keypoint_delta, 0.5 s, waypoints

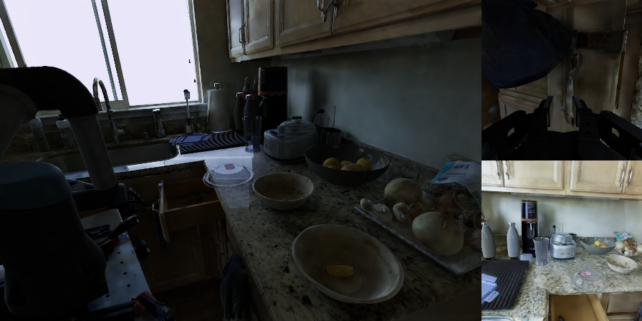R -451 539 872, 83 50 26, 47 -87 15, 25. Camera 424, -2 37 93, 100 4 0

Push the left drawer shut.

R533500511512477504488521496
